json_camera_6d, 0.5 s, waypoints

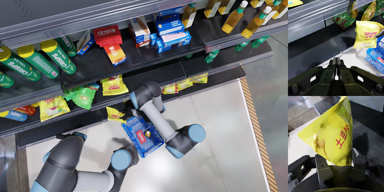R -215 184 1545, -85 22 49, 14 -79 60, 49. L -531 292 1237, 13 -32 94, 98 19 -7, 1. Camera 1894, 0 -32 -95
{"right": {"position": [-0.215, 0.184, 1.545], "rotation": [-0.517, -0.571, -0.638, 0.138, -0.791, 0.596], "gripper": 0.049}, "left": {"position": [-0.531, 0.292, 1.237], "rotation": [0.160, -0.928, -0.337, 0.978, 0.194, -0.071], "gripper": 0.001}}

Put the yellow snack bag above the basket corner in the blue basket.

{"right": {"position": [-0.091, 0.193, 1.554], "rotation": [-0.623, -0.038, -0.781, -0.425, -0.822, 0.378], "gripper": 0.050}, "left": {"position": [-0.532, 0.292, 1.237], "rotation": [0.159, -0.928, -0.337, 0.979, 0.193, -0.070], "gripper": 0.000}}
